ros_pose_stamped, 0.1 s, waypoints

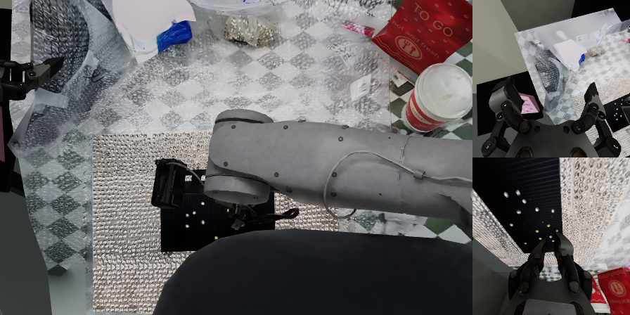R 317 46 42, -3 1 -100, 100 -1 -3, 13. L 458 355 235, 80 -20 -57, -26 -97 -2, 121. Camera 169 37 1024, 20 2 -98, 10 -100 0
right_pose: {position: {x: 0.3171, y: 0.0458, z: 0.0421}, orientation: {x: -0.710, y: -0.704, z: 0.008, w: 0.011}}
right_gripper: {position: 0.0128}
left_pose: {position: {x: 0.4581, y: 0.3550, z: 0.2351}, orientation: {x: 0.878, y: -0.120, z: 0.461, w: 0.052}}
left_gripper: {position: 0.1206}

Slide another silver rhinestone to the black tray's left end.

right_pose: {position: {x: 0.3162, y: 0.0455, z: 0.0341}, orientation: {x: -0.710, y: -0.704, z: 0.008, w: 0.008}}
right_gripper: {position: 0.0127}
